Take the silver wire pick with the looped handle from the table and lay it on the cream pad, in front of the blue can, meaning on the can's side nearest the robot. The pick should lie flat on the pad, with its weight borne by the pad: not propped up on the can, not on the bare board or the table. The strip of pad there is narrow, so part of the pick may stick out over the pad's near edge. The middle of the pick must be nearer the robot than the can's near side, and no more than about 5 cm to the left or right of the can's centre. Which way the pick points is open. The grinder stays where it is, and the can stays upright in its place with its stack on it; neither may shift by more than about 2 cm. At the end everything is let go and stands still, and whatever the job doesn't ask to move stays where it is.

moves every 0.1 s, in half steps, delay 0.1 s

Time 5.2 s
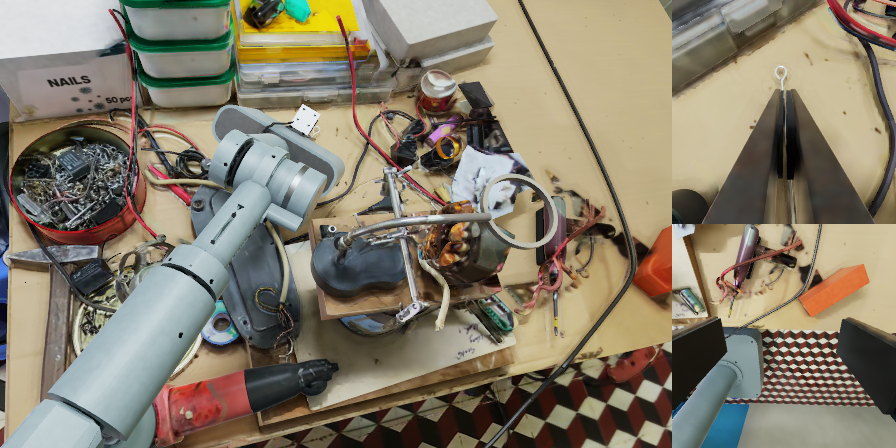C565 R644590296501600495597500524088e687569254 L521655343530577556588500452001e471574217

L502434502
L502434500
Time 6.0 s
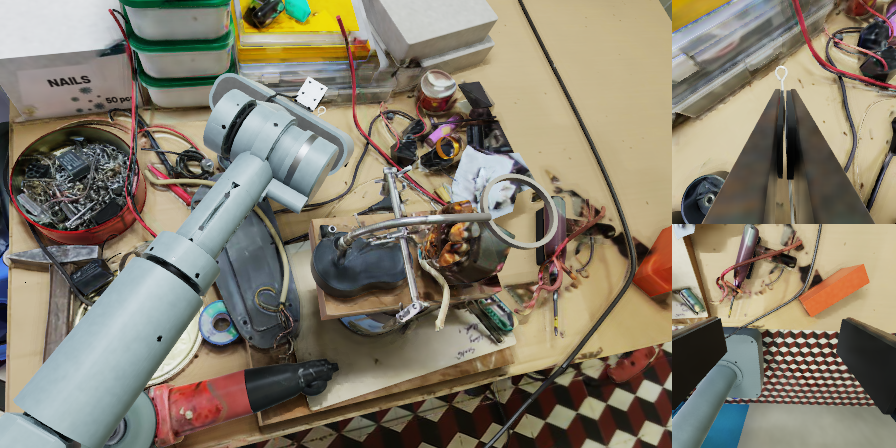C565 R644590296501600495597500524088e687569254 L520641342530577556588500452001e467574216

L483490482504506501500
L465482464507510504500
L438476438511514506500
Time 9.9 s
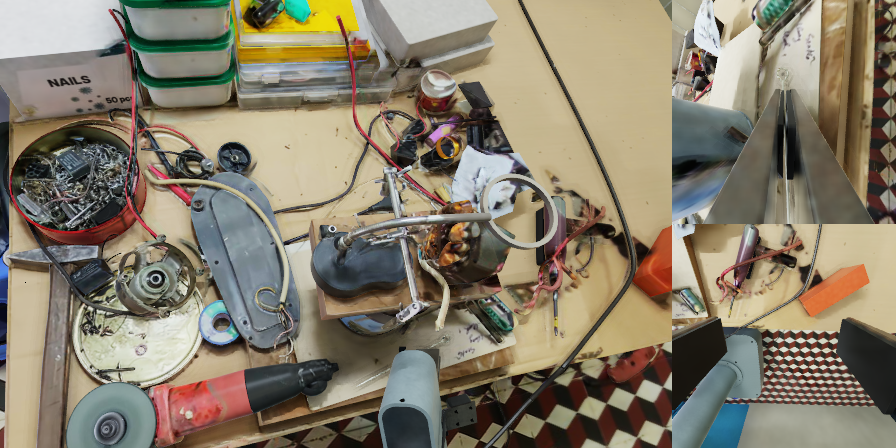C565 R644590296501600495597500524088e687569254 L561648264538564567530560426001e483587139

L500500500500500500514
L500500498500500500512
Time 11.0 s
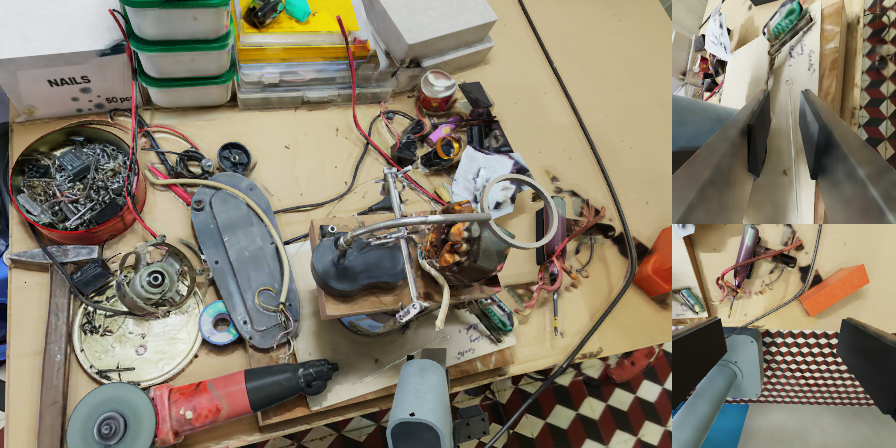C565 R644590296501600495597500524088e687569254 L560639260538564567530559426024e482586135

L502442451500500500515
L502460464
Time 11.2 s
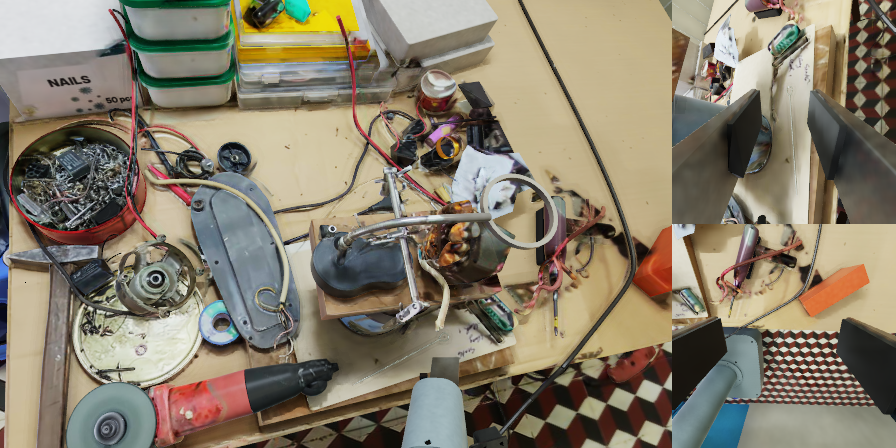C565 R644590296501600495597500524088e687569254 L561632255538564567530559425038e482584130

L502476480
L502490490e512492482
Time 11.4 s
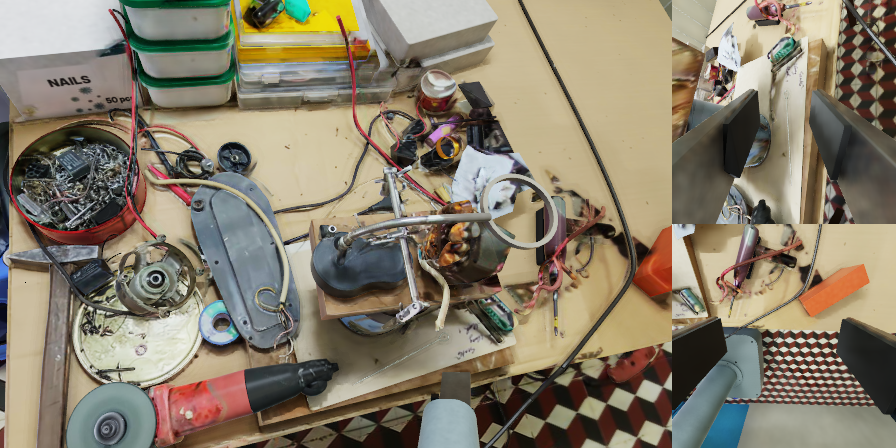C565 R644590296501600495597500524088e687569254 L561629252538564566530559425040e482583126

Le511494488
hold
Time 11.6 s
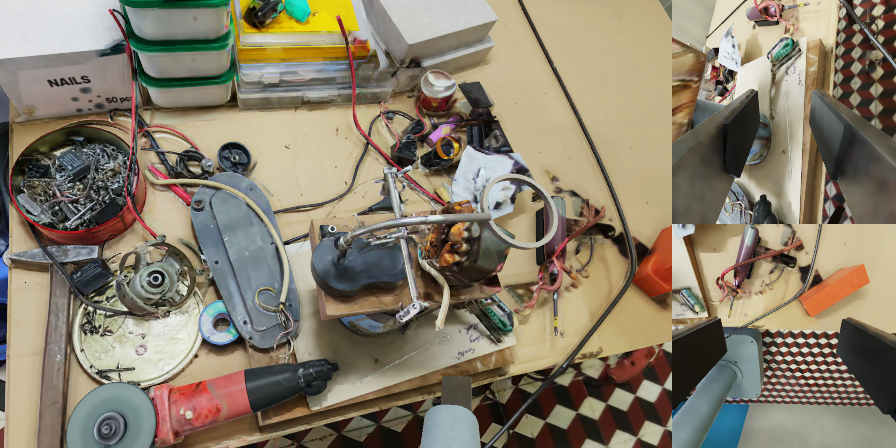C565 R644590296501600495597500524088e687569254 L561628251538565566530559425040e483582125

hold
hold
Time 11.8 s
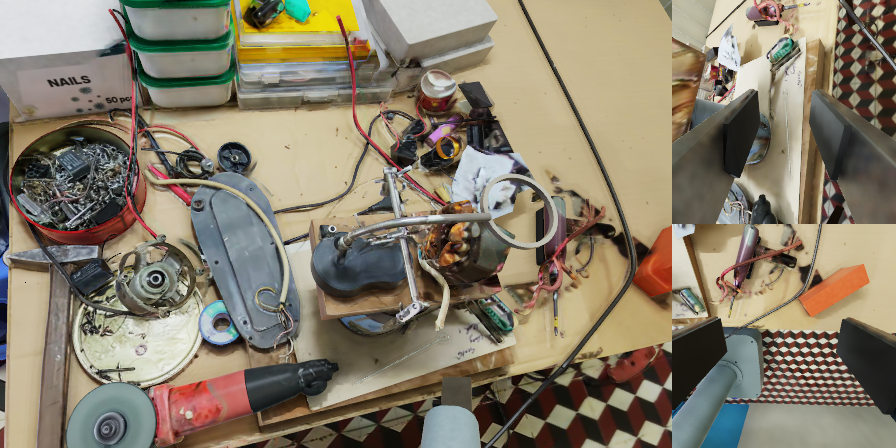C565 R644590296501600495597500524088e687569254 L561628250538565566530559425040e483582125

hold
hold
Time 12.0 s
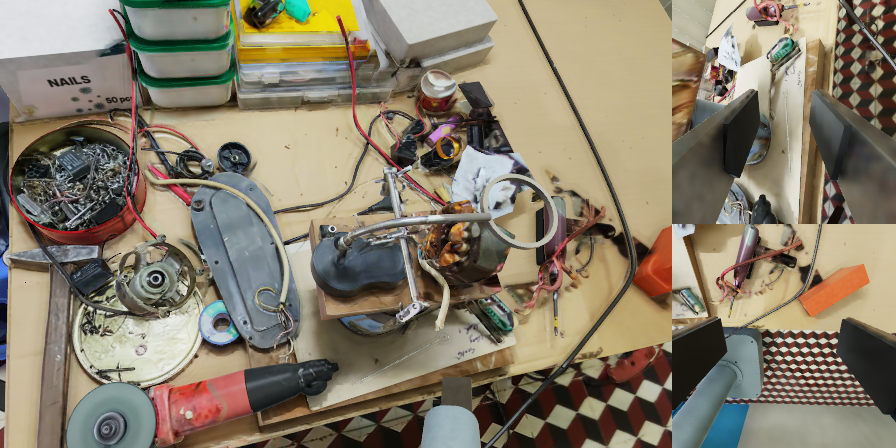C565 R644590296501600495597500524088e687569254 L561628250538565566530559425040e483582125

hold
hold
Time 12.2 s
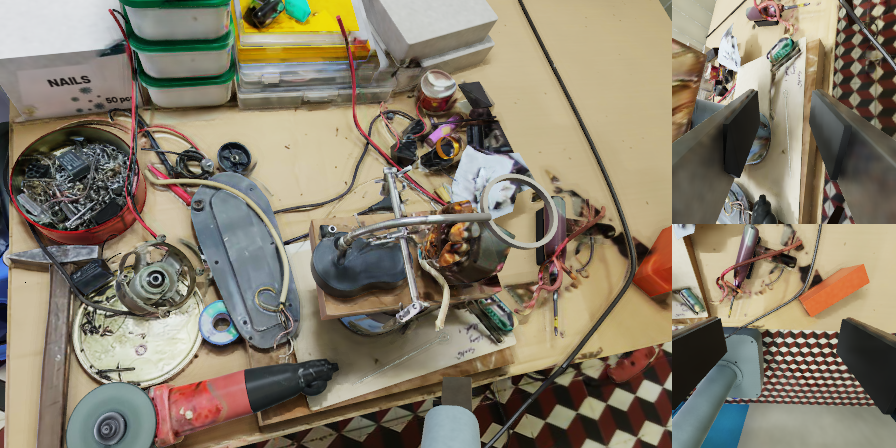C565 R644590296501600495597500524088e687569254 L561628250538565566530559425040e483582125

hold
hold
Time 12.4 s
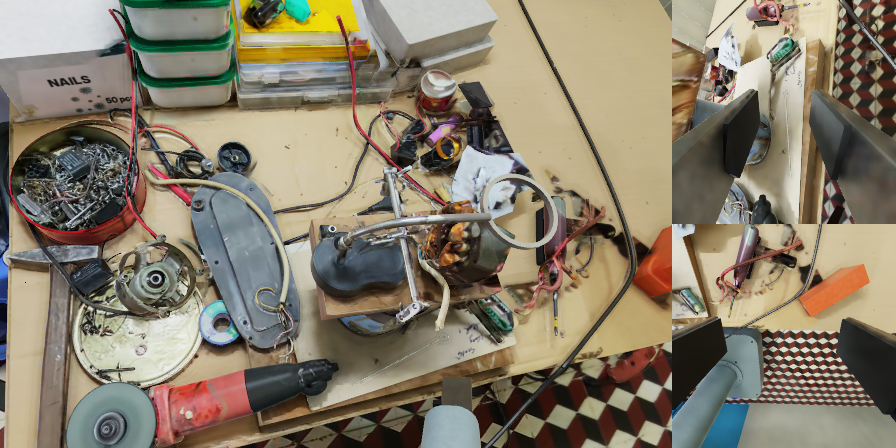C565 R644590296501600495597500524088e687569254 L561628250538565566530559425040e483582125

hold
hold
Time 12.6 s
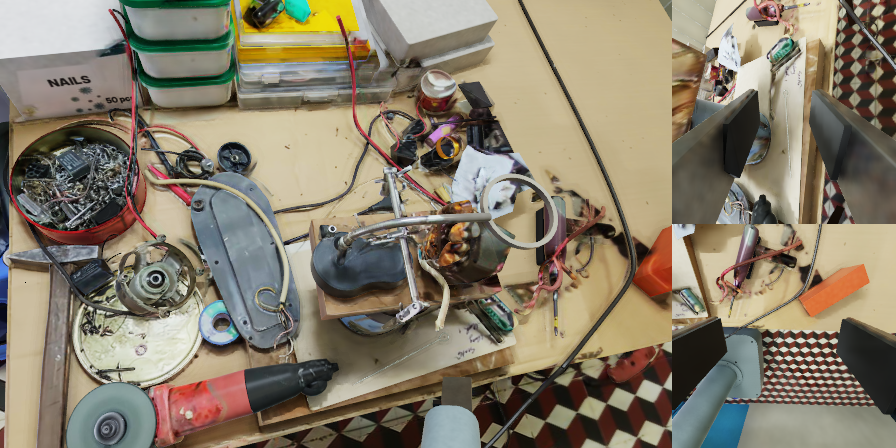C565 R644590296501600495597500524088e687569254 L561628250538565566530559425040e483582125

hold
hold
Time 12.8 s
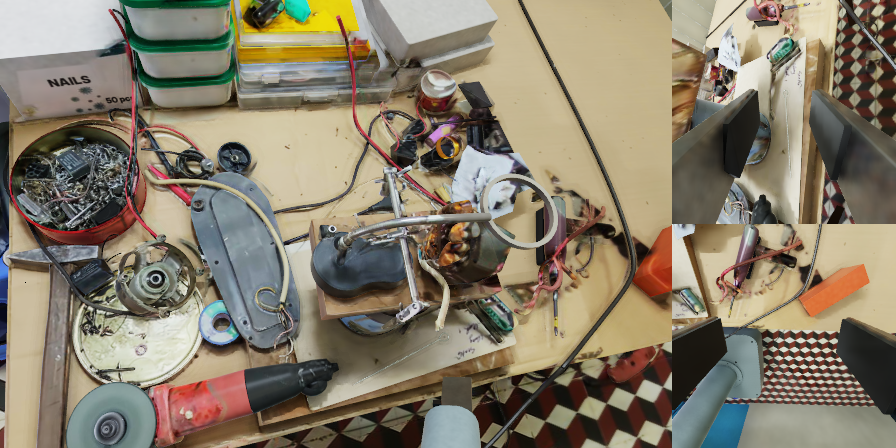C565 R644590296501600495597500524088e687569254 L561628250538565566530559425040e483582125

done
